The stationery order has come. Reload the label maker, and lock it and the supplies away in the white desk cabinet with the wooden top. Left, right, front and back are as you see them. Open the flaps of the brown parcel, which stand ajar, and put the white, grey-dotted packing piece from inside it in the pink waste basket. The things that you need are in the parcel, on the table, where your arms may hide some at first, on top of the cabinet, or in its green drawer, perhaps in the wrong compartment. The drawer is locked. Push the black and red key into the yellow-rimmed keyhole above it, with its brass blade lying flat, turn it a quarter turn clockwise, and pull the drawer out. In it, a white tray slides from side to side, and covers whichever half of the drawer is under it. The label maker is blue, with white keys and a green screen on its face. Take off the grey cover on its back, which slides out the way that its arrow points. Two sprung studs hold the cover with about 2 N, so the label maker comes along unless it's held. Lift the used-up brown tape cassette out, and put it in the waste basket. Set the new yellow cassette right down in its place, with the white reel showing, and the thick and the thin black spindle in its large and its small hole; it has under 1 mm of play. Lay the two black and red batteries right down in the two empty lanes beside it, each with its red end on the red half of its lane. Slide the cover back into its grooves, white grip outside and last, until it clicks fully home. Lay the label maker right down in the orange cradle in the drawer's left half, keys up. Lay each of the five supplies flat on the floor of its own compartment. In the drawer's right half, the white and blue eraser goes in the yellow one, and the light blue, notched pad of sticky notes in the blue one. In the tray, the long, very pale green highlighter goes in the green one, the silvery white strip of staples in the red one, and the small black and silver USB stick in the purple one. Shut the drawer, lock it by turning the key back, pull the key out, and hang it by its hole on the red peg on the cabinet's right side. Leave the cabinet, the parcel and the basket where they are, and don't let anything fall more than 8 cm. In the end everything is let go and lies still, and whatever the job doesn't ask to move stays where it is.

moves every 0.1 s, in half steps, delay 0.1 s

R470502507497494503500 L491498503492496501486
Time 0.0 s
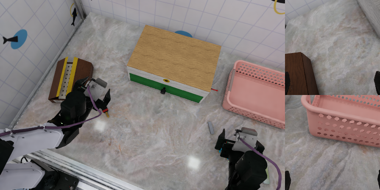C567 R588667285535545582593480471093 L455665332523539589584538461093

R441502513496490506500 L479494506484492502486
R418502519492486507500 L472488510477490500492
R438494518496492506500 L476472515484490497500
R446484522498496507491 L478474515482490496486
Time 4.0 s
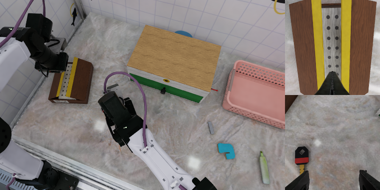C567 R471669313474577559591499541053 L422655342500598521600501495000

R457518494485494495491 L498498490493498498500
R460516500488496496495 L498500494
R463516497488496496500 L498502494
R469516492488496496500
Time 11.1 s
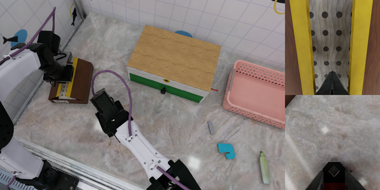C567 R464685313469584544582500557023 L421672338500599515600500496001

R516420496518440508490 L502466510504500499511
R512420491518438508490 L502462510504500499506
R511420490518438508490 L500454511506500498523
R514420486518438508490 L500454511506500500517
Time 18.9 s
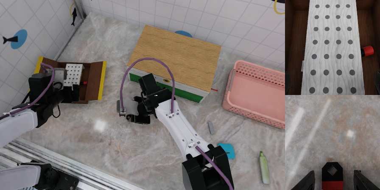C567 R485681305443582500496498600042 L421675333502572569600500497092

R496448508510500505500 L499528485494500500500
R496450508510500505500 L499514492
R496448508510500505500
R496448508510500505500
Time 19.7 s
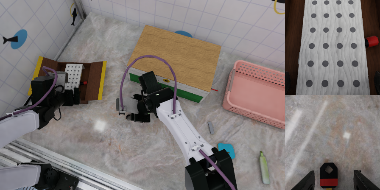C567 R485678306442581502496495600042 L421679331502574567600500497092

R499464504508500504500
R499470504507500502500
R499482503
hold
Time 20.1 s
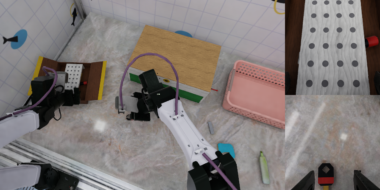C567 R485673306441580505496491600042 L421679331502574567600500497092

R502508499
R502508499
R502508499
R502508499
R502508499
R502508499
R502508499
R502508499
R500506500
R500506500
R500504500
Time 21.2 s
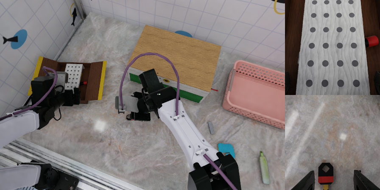C567 R485672306441580505496491600042 L421679331502574567600500497092

hold
hold
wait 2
R517484483497506499510 L500500500500500500474
R535468466497512497510 L500500500498500501474
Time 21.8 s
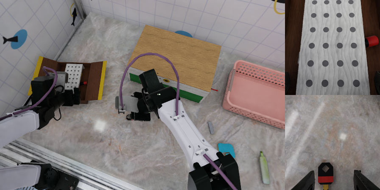C567 R485673306441581505496491600044 L421679331502574567600500497086

R546448456496518495506 L500500500498500501486
R550418463501522497511 L500500500500500500493
R554410468504526499511 L500500500500500500493
R555424465501526497506 L500500500500500500493
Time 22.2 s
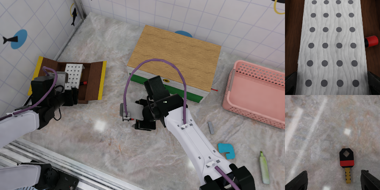C567 R493667297444583506503495600062 L421679331502574567600500497074

R559440457498528494511 L500480500
R560448455495528493511 L500458500
R559452453495528493506 L501442502
R561450452495530493512 L501426508
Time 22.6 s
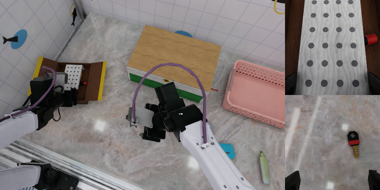C567 R501659289448584512514495599073 L421676329502575566600500497074

R565452444494530494512 L500420513
R566456442491530493506 L500422513
R568460437489530493508 L503424509
R570466434488530491508 L506424506502504499490
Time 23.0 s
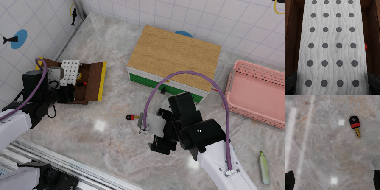C567 R509653282451585517525494597086 L421667330502575566600500497074

R569472432486530492505 L508426504
R570478430486532492500 L527426492499520503490
R571484427486534492500 L546426481498536505490
R554492444488528491500 L566430470496550506490
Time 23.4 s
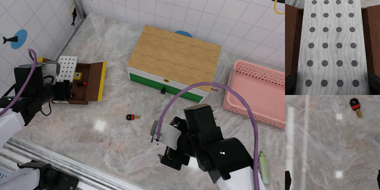C567 R518648273456587522537496593092 L422659328504576565600500494073

R533496467490518495500 L574434464496558506490
R516502486492512496500 L576444462496560506490
R511506490490508497500 L577450459496562506490
R511506490492508496500 L577456459496562506490
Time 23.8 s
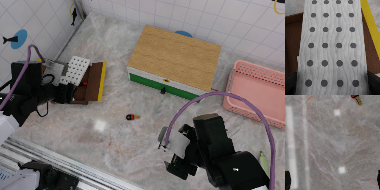C567 R523647269459588523543496590092 L432651323517579559595502470073

R509504490493506498500 L577456459498562505490
R508502493493506498500 L577456459499562503490
R506502494 L576458457501562502490
R502500495 L578462457502562499490
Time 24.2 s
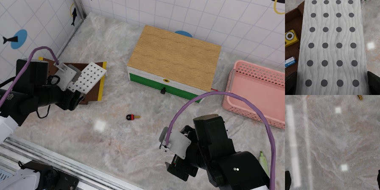C567 R524647268460589522546498589092 L442648316530582548583502444073

L578466457502564499490
L578470457501564497490
R499496503 L579472459501564497490
R499496503 L580480458501562496490
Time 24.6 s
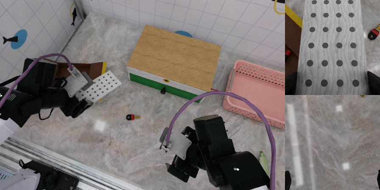C567 R524648267461590521547500589092 L452644309541583537564503423073

R499496503 L582488455498562494490
R499496503 L581492453500562494490
R499496503 L582492455499562492490
R499496503 L582492455501562491490
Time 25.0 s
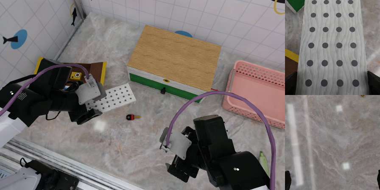C567 R524648267461590521547500589092 L462645302550584522539501408073

R499496503 L582494457500562489490
R499496503 L584498455500562487490
R499496503 L583502453499562485490
R499498503 L585506452499562485490
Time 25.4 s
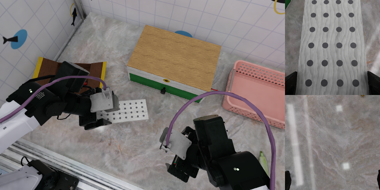C567 R524648267461590521547500589092 L473647295555583506512499401073

R499496503 L585506454500562483490
R499498503 L589510457501562478490
R499498503 L591516458502560476490
R499498503 L571506474503544478490
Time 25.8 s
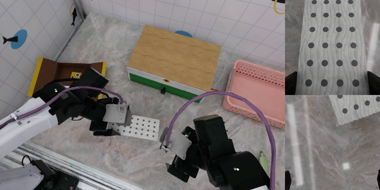C567 R524648267461590521547500589092 L482652287556582487484496401073

R499498503 L571508474502544476490
R499498503 L571514472502544476490
R499498503 L567514473501540478490
R491516505 L553504481499530481490
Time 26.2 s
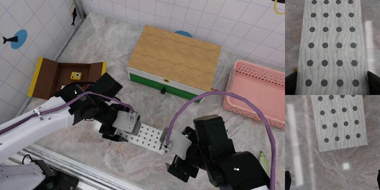C567 R524648267461590521547500589092 L490657282556580476465497407073

R486530507 L536488493500518483490
R484542510 L528482500498512484490
R484552508 L523482500497508486490
R484556504 L523484500498508488490
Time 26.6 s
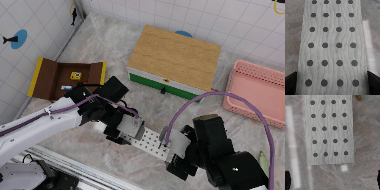C567 R523648269460589523546498589092 L493658281556578473458499409073

R484554504 L522486501498508488490
R486554503 L518488502498506490490
R488552502 L510494498498504494490
R490552502495502498500 L506498498
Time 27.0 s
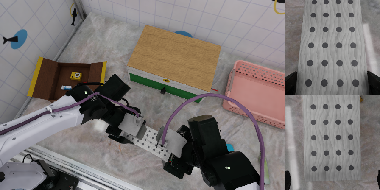C567 R521651270460588524546497589092 L495657281559575471456500410074

R490552502495500498500
R491550499493500498500
R493544498493500498500
R496540495493502498500
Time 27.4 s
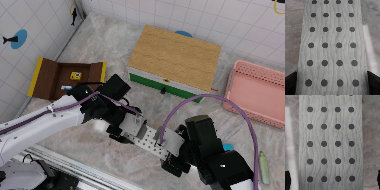C567 R520653271460588525546496589092 L496657281559575470455500411074

R495538493493502498500
R497538491492502496500
R497536491492500496500
R497530492493500498500
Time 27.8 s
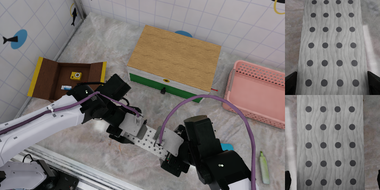C567 R520655271460588524546497589092 L496657281559575470455500411074

R499518498
R500508500
hold
hold
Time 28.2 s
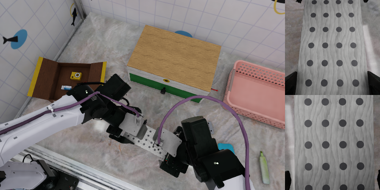C567 R520658270461589522546498589092 L496657281559575470455500411074

hold
hold
R501500497497500499474
R501500497497500499474
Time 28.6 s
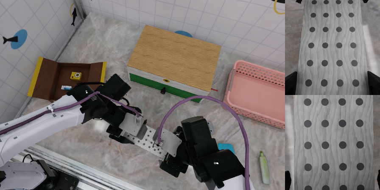C567 R520658270461589522546498589086 L496657281559575470455500411074

R501500497497500499486
R501500497497500499493
R501500497497500499493 L498500501500500500520
R501500497498500501493 L497500499500500500520
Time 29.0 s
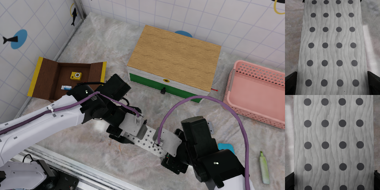C567 R520658270461589522546498589074 L496657281559575470455500411078

L497500499500500500514
R498494501
R498492501
R499492503
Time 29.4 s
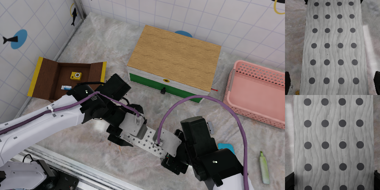C567 R520659270461590521546500589074 L496656281560575470455500411092

R499492503 L479480508
R499492503 L463458516
R496492501 L448436521
R496492501 L455444512
R496492501 L451460507497496497495
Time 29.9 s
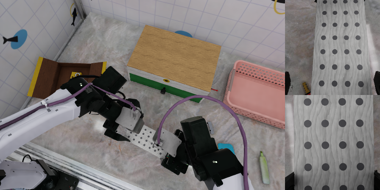C567 R520659270461590521546500589074 L492651287560575473457502410092

R499492503 L450478508494490494495
R497492503 L453510522493476488486
R496492501 L461540527491468482489
R517474511502510499490 L474556522491468480483
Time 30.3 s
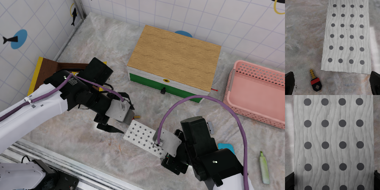C567 R520659270461590521546500589074 L486650290565573477464502407080

R541454524502520499490 L490548531494468477488
R557436533502530499490 L499534539499468475494
R550448526502526499490 L503514531503476478500
R553454523501526497490 L502516533503476478488
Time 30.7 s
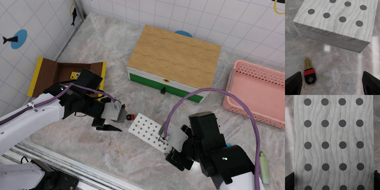C567 R526652274462589526555499583074 L482662293573567484480499402066

R560460525498530494490 L499522539502474476488
R570456534498534494490 L493534539499472475493
R577456542498538494490 L492542541499470473487
R579468541495540493490 L493546545498470471488
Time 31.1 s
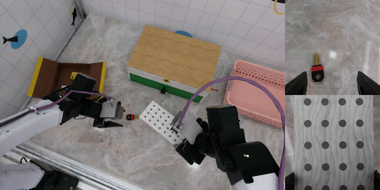C567 R534644279466588532567498575074 L481667298580560494493500400049

R578482538491538493490 L494548543497472474493
R581494541489540493490 L499526532499480479500
R583498542489540493490 L504502524505490483500
R583498540489538493490 L505488515506496487500
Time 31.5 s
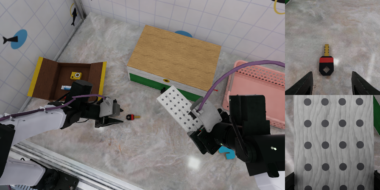C567 R545638286472589537579499561074 L480674302585553502504499400042

R585498541491540493490 L500494506502496493500
R589500540491540493490 L496502499
R588504538492540495490 L495504498
R593508539492540495490 L494506496
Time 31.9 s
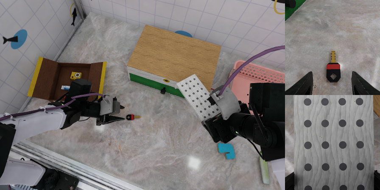C567 R557634292480589541589499545074 L481673303586551504505500400042

R595510538492540495490 L497504497
R595512540492540495490
R598516537492540495490
R600518534492538495490
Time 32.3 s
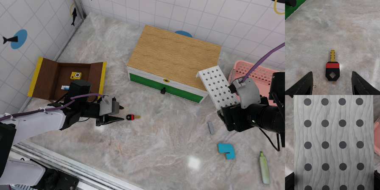C567 R568633297487589543595500530074 L481673303586550504505499400042

R603520533492540495490
R577522523494530494490
R576524521494530494490
R583526523494530494490
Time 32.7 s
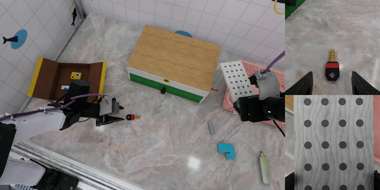C567 R581633301494590543599500513074 L481673303586550504505499400042

R600526530494534496490
R587528524494530494490
R587532517494530494490
R585532516494530494490
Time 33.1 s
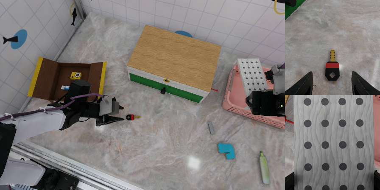C567 R594634304500590544600500499074 L481673303586550504505499400042

R599532521494532496490
R587532517494528496490
R590538512494528494490
R589542510492528495490
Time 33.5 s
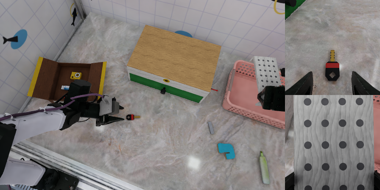C567 R604635307505590544599500488074 L481673303586550504505499400042

R600542517494532496490
R585540512494528496490
R584552508492528496490
R582558509492526495490
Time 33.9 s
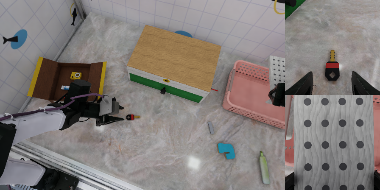C567 R616638309510590542597501475074 L481673303586550504505499400042

R586560515492526495490
R574582509487520498490
R555600505481514501490
R534606500478510504490
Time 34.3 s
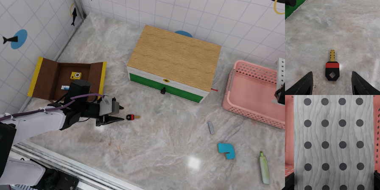C567 R624644311512591540595501468074 L481673303586550504505499400042

R523604500478506504490
R520594497480506503490
R517584494481506501490
R517574494483506500490
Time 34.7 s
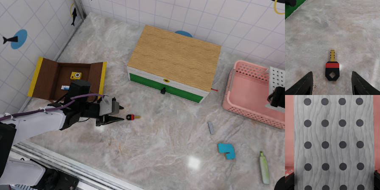C567 R625657311508594533594503467074 L481673303586550504505499400042

R517560494485504499490
R517558494487504498490
R516556492487504498490
R516554490487504498490
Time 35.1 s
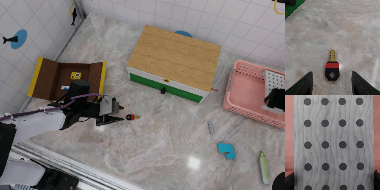C567 R625662312507595530594504467074 L481673303586550504505499400042

R516558490487504498490
R516562490485504499490
R516562490485504499490
R516560490487504498490
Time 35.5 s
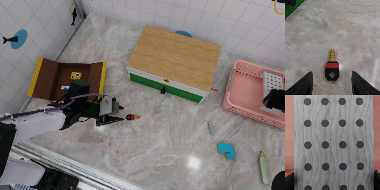C567 R625664312506596528594504467074 L481673303586550504505499400042

R516550490488504496490
R516540490488504496490
R516540490488504496490
R516540490490504495490
